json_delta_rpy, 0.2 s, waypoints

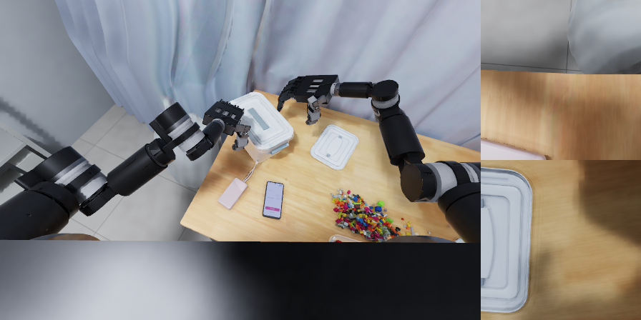R 728 -273 220, -34 60 -73, 89 -4 -45, 117, tips -36 84 169, 56 208 225, 66 237 201, 62 256 169. L 590 42 225, 5 -71 -70, -72 -51 47, 114, tips -30 -93 164, 33 -211 208, 42 -241 185, 40 -258 152. Base. Camera 114 1 898, 50 1 -86, 1 -100 0

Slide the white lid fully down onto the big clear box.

{"right": {"position": {"x": -0.1, "y": 0.6, "z": 1.9}, "thumb": {"thumb_x": -0.8, "thumb_y": 0.1, "thumb_z": -0.9}, "index": {"index_x": -0.8, "index_y": -0.1, "index_z": -0.1}, "middle": {"middle_x": -0.7, "middle_y": -0.2, "middle_z": -0.1}, "ring": {"ring_x": -0.6, "ring_y": -0.2, "ring_z": -0.1}}, "left": {"position": {"x": -0.5, "y": 0.2, "z": -0.2}, "thumb": {"thumb_x": 0.2, "thumb_y": -0.1, "thumb_z": 0.0}, "index": {"index_x": -0.7, "index_y": 0.3, "index_z": -0.2}, "middle": {"middle_x": -0.1, "middle_y": 0.0, "middle_z": 0.0}, "ring": {"ring_x": 0.1, "ring_y": 0.0, "ring_z": 0.0}}}
